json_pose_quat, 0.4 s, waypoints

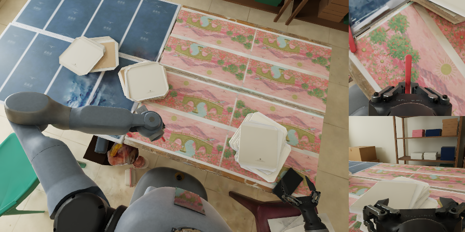R 297 -440 187, 88 39 -26, 40 -92 -1, 103. L 324 190 70, 12 1 -99, 77 -63 9, 12. Camera 163 57 994, 27 8 -96, 31 -95 1
{"right": {"position": [0.297, -0.440, 0.187], "rotation": [0.127, -0.777, -0.159, -0.595], "gripper": 0.103}, "left": {"position": [0.324, 0.190, 0.070], "rotation": [0.021, 0.900, 0.432, 0.058], "gripper": 0.012}}

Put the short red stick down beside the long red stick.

{"left": {"position": [0.282, 0.338, 0.063], "rotation": [0.015, 0.852, 0.520, 0.058], "gripper": 0.008}}
